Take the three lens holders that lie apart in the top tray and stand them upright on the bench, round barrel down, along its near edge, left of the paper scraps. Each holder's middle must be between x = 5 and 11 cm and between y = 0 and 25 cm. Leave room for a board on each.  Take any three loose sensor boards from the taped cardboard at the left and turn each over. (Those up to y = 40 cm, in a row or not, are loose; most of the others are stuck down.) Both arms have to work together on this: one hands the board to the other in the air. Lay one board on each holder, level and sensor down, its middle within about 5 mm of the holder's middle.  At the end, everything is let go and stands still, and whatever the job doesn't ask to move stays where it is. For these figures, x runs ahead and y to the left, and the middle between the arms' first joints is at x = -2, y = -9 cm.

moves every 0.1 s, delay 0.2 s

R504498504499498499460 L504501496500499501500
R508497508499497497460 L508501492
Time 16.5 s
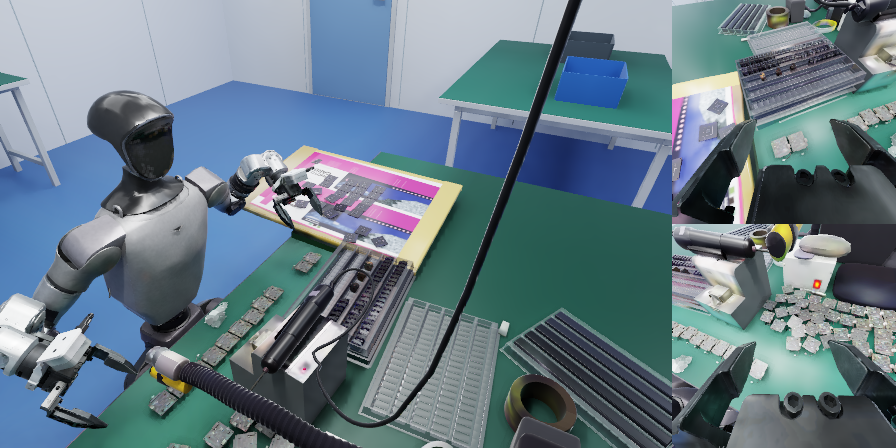C535 R416641340581558492488504401081e362640370 L480642461553559439424501435082e426641489

R512495512498496496470 L511502489501498502500
R513495514498495496489 L511502489502497503500
R513495514498494496500e500500500 L511503490502497503500
R512496515498494496500e499500501 L510503490501497503500e516495500
R513495516498493496500 L510503490501497503500
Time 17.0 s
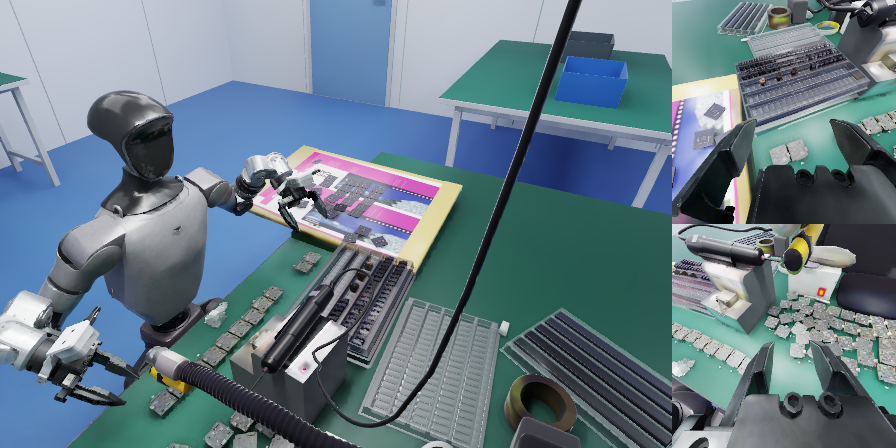C535 R419640343584554494491502400039e363641370 L484643457553560440425500434082e431641489

R513494515497494496500 L509503487501499503500
R512496515498495496500 L509504488501498503500
R512497516498495496500 L509505489501498503500
R512497516498494496500 L509503488501498503500
R513496517498493496500 L508502485501498503500e511483507
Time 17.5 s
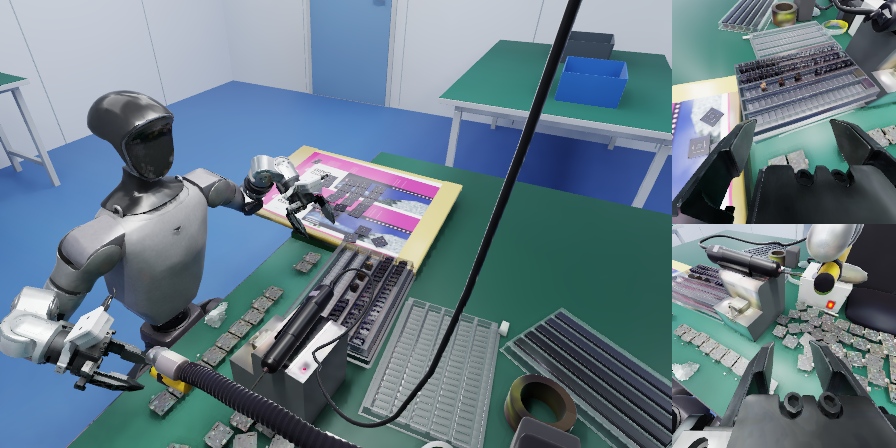C535 R424638348587548497497499400039e364642370 L489644452554562443428499431082e439640488

R514495517497493496500 L506501483499499504500
R513495518497493496500 L506500482498499503500
R513496519498493496500 L508501485499499502500
R513495519498493495500 L507503486500499503500
R513496519498493495500 L509503487501498503500
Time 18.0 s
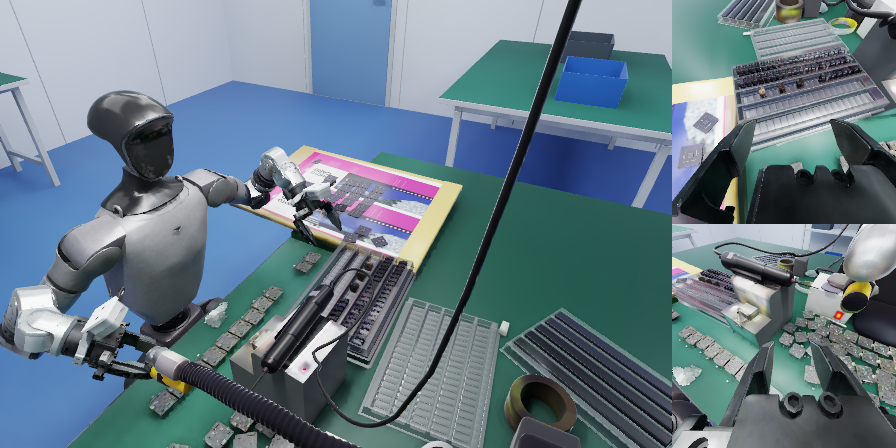C535 R429637354590544501503496400039e361640371 L493645447554565446431497428082e444635488

R513496519498493495500 L508502487501498503500e508485504
R514495520498493494500 L507503486501499503500e505481507
R514495520498493494500 L509501485499498502500
R513494520498493494500 L510500483498498502500
R513494519498494494500 L510500485
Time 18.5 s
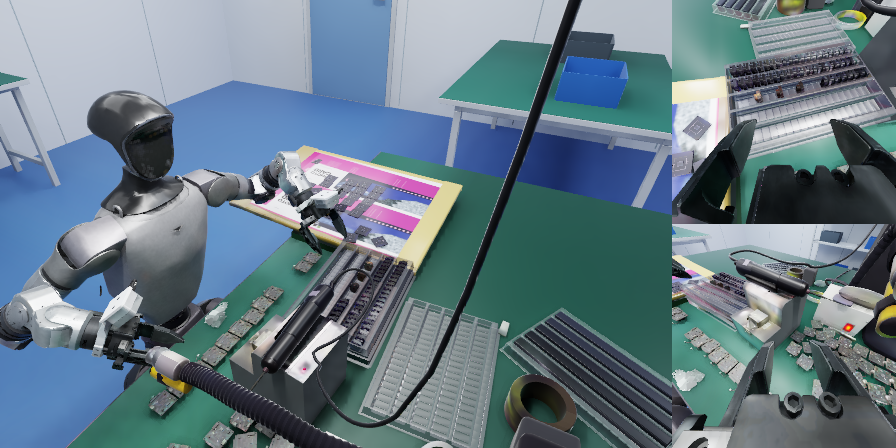C535 R434637359591540506510492401039e356634372 L497647442552569449433497426082e448631488

R512495519499494494500 L510501486500498502500e509485499
R513495520499494494500 L510501487500497502500e509486498
R512495519499494494500e499480489 L511500487499497501500
R511495518499495495500 L510501485498497502500
R511495516499496494500 L510500487
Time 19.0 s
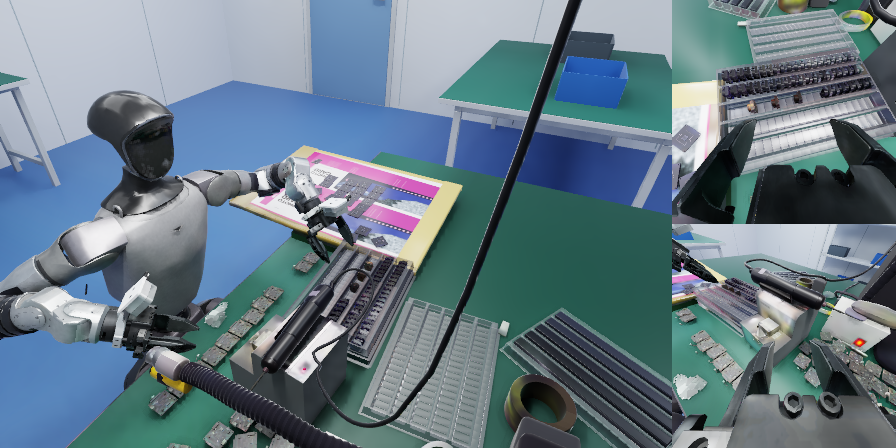C535 R439636366593535512517489402039e352626369 L501649436551571451435495424082e452626487

R510496515498496495500 L509501488500498501500
R507496512499497495500 L507500492
R506496511499497496500 L506500492499498501500
R506497510499497496500 L506499492
R506497512499496497500 L507499491499498500500
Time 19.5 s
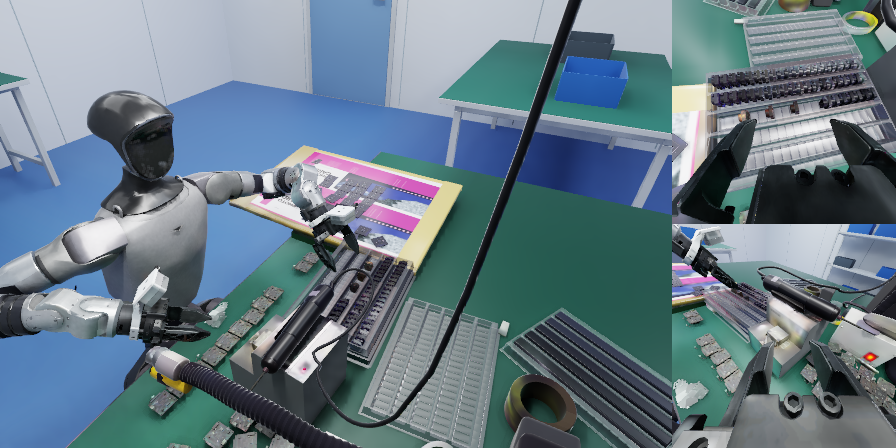C535 R442636371594531517522486403039e354619363 L504650431551572453437494422082e457626483

R505498511499497497500 L507499492
R505498511499497497500 L507498493499498500500
R505497509499498497500 L506498494
R504497509500498497500 L506497495e505506491
R503497509500498498500 L506496494499499499500e505506491
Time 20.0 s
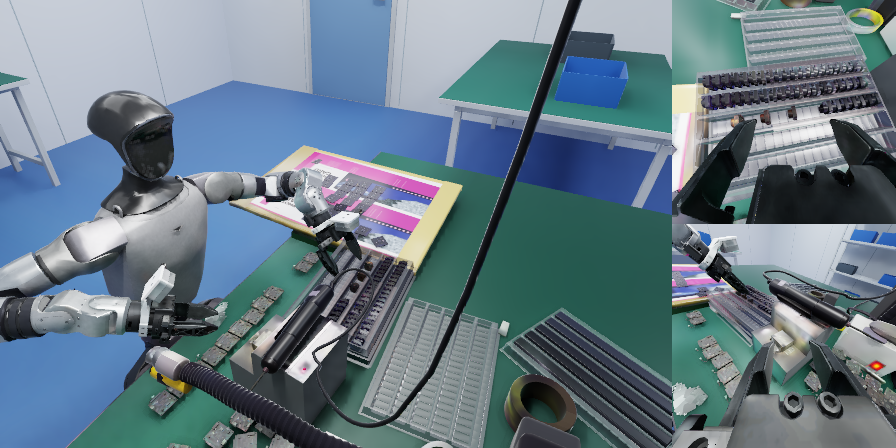C535 R445636375594528519525483404039e356617360 L506652428550574455439493421082e459627480

R503497508500498497500 L507495496
R503497508500498497500 L507494498
R503496506500498497500 L505496497499499499500
R503497506 L505495495
R503498506 L505494495
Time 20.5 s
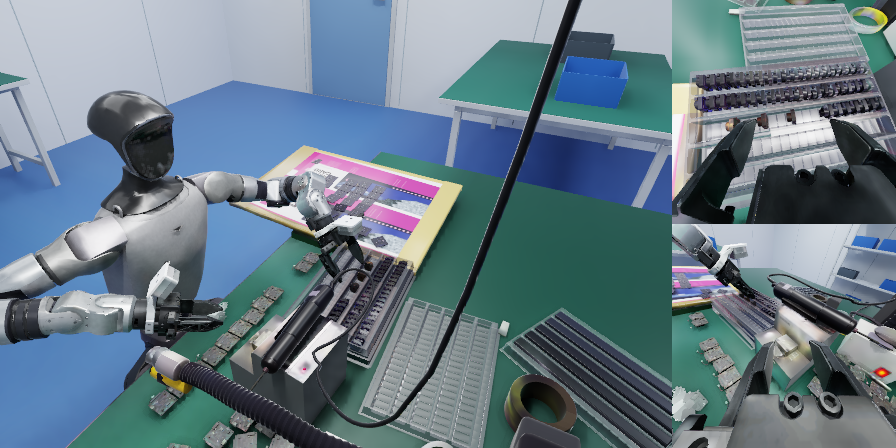C535 R446636377594526521526483405039e359616358 L507654427549574455440492420082e461629477

R502498506500498498500 L505495495499499498500
R502498507 L506494495
R502497506499498497500e505495495 L506494495
R503498505e507494494 L506494495499499499500
R502498505 L505495495
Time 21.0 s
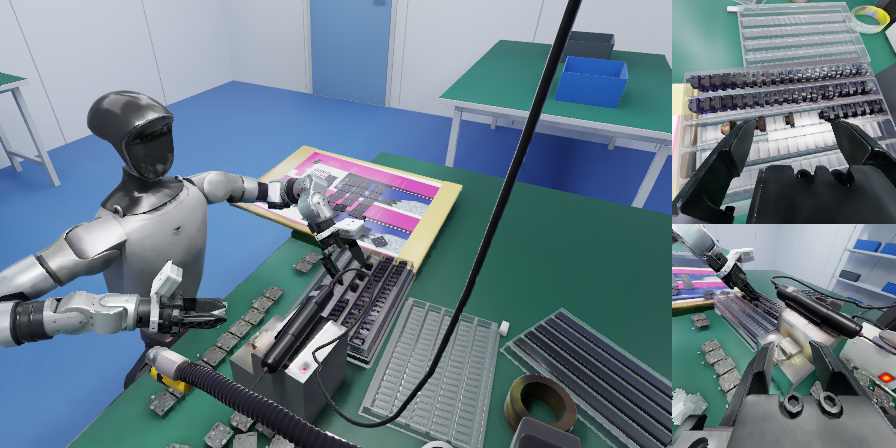C535 R447636379594525523528482406039e360616356 L507655425549575456441491420082e462630476

R503497504 L505495495e503504492
R502498504500499499500 L504495496e502505493
R501498505 L505492498498499497500
R500498504 L506490499498498497500
R500498503 L504490498498499497500
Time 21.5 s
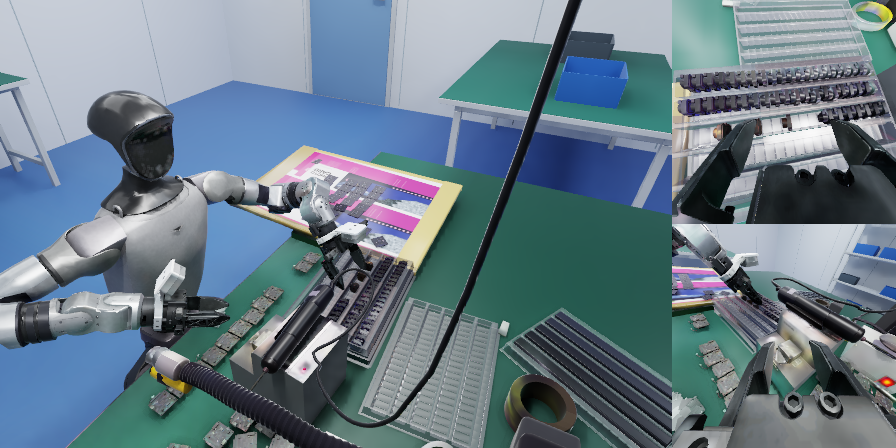C535 R449636380594524523528480406039e363616355 L508656424548576456441491420082e462631473

R500497503 L503491497
R500497503 L503490497498500498500
R500497503 L502492497
R500497503 L501495499
R500497503 L501498501
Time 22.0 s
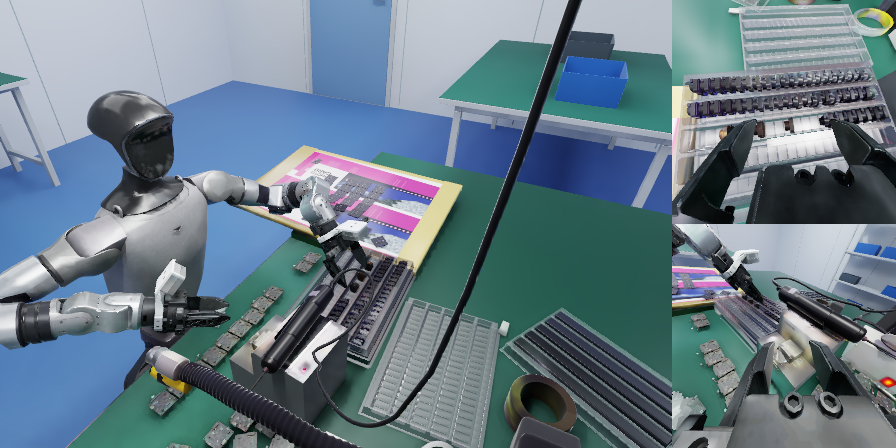C535 R449636380594524523528480406039e363616355 L509655424550575456442491419082e463631473

R499498503
R499498503
R499498504
R499498504
R499498504
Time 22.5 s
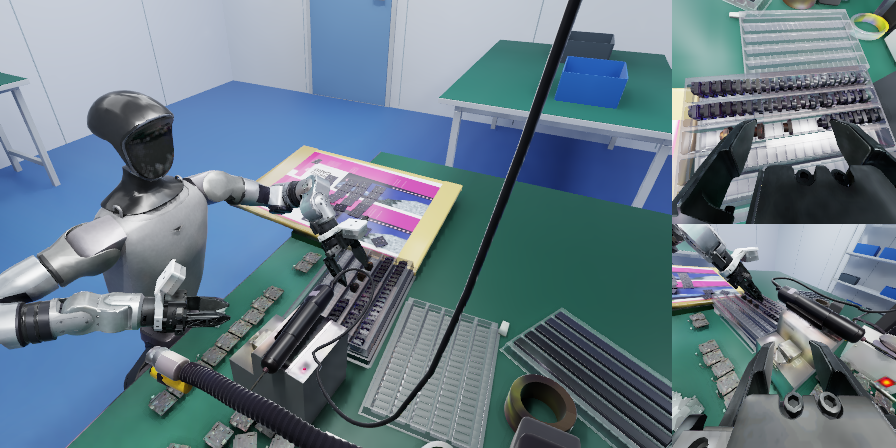C535 R449636380594524523528480406039e363616354 L509654423550574456442491419082e463631473

R503498509500497498500 L500503500501500500460
R507498514500496497500 L501506500501500501460
R506500513499497498500 L501506500501500501462
R504505515499497500500 L500508500501500501481
R504504517499496499500 L499509500501501501492
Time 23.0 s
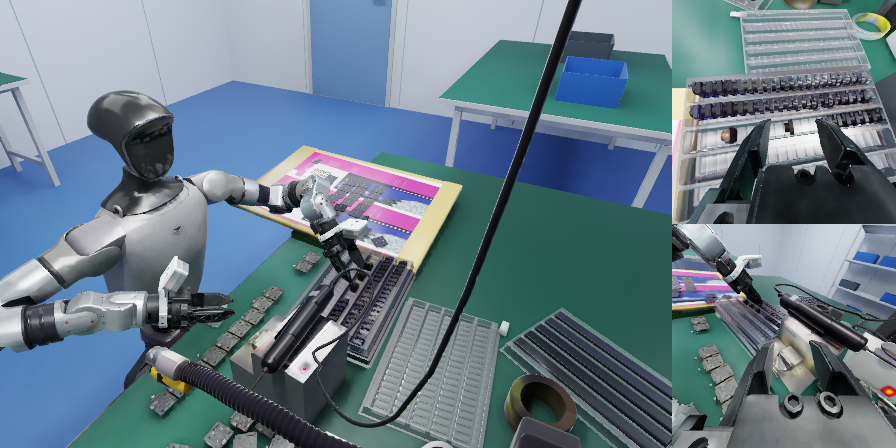C535 R451634382595521525529478407039e365617353 L510654424550575456443491419043e463631473

R504502516501496498500 L499509500
R502504513 L499513500502501503500
R502503512500498500500 L499517499503500505500
R503502512499497499500 L499520500504500506500
R502503513499497499500e509510499 L498519499504501505500
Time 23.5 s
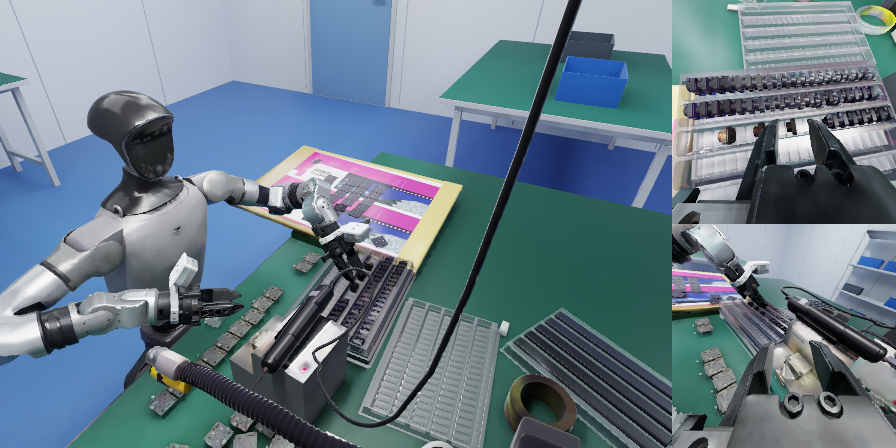C535 R454635386594519528532477408039e372620350 L510657424549576457442491419030e463631472

R503503514499497498500 L498516500503501503500
R505502516498497498500 L498512499
R504502514498497498500 L499507499
R503503515498496498500e511515502 L499506499
R504504515498496498500 L499505499
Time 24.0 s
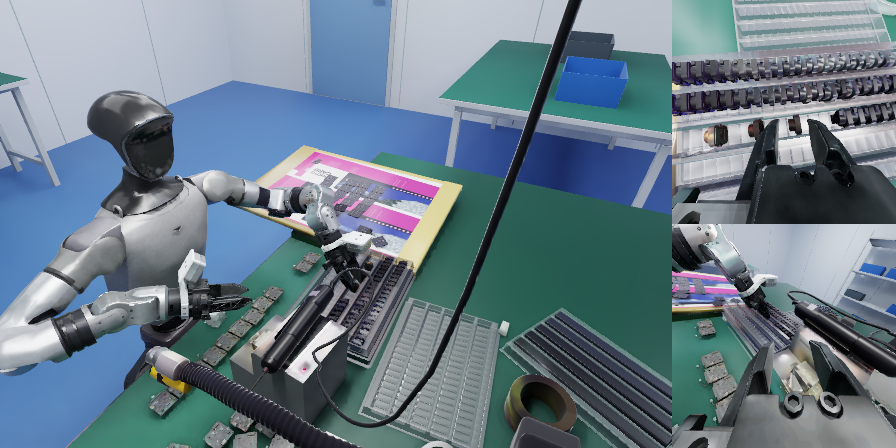C535 R456636391594517531534475410039e377624349 L510663424545580460443491419030e463632471

R505501513498497497500 L499505499
R505503512497497498500 L498505499
R506504512497498498500 L498504499
R506504510497498498500 L498504499
R504505503 L498503499501501501476
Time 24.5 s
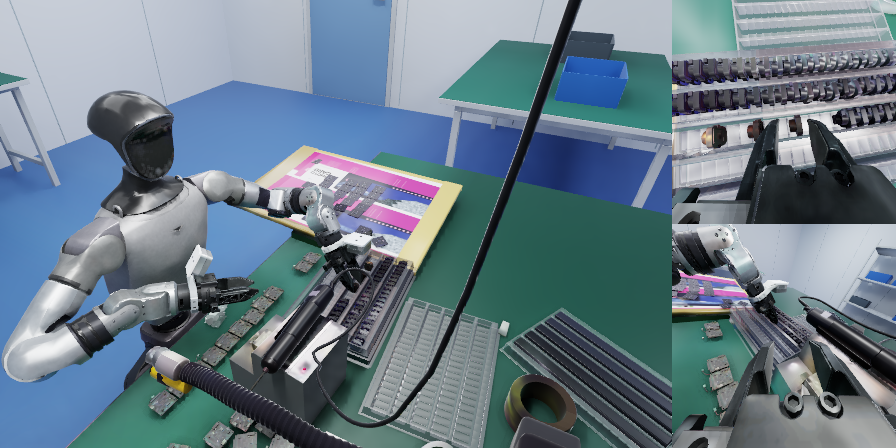C535 R458636398592514536538473412039e382630350 L510663424545580460443491419030e463633471

R503505498 L498503500501501501476
R503504496 L498503500501501501487
R503504496 L498503500501501501494
R503504496 L498503500501501501494
R503504496 L498502500501500501494
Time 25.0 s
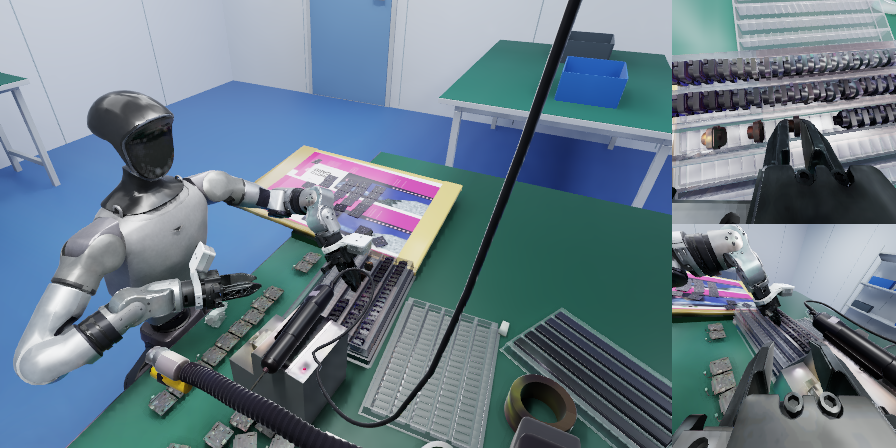C535 R459637400592513538540471413039e385633351 L510663424545580460443492419012e463633471

R504504499 L498496500499500500490
R506505502499500500500 L499490500498500498490
R507506504498500499500 L499484500497500497490
R507507504 L501480500497499495490
R505506502e509500499 L503481500496499495490
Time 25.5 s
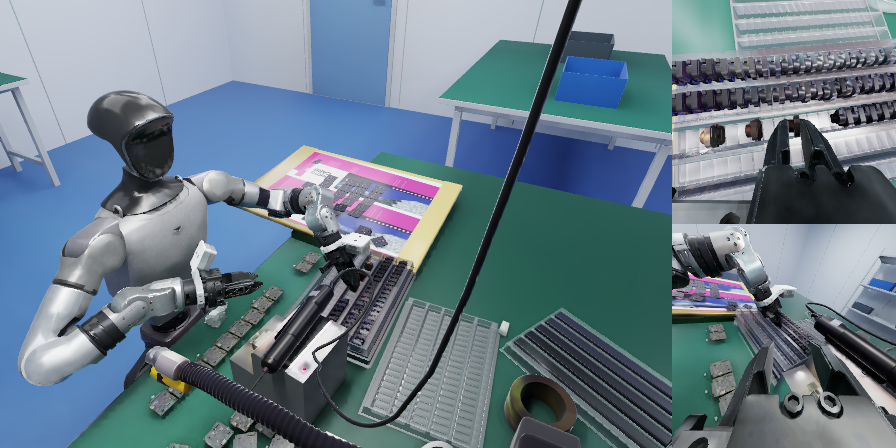C535 R459636402591512539541470414039e386634351 L509663424545580459442491419012e463633471

R506507503498500500500e510501499 L500482501495500497490
R507509506498499500500 L497481503494501499490
R507508508499499499500 L496481502494502499490
R507508508498499499500 L494481502491504500490
R508508508497499499500 L492483502487506501490
